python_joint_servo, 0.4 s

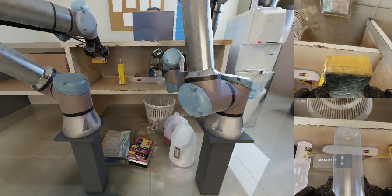R joints 114 -72 153 -241 -108 7, 403 -67 190, 95 9 -31, -9 100 0, 53. L joints 54 -135 143 -128 -64 -35, 386 334 257, 64 8 -77, -12 99 0, 60. Camera -461 3 333, 92 3 -38, 2 -100 -1
right.servo_j([1.998, -1.256, 2.670, -4.214, -1.882, 0.122])
right.gripper.move(0.053)
left.servo_j([0.943, -2.364, 2.495, -2.241, -1.123, -0.605])
left.gripper.move(0.060)

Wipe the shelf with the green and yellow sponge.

right.servo_j([2.019, -1.091, 2.657, -4.364, -1.902, 0.131])
right.gripper.move(0.014)
left.servo_j([0.929, -2.395, 2.405, -2.127, -1.131, -0.590])
left.gripper.move(0.019)
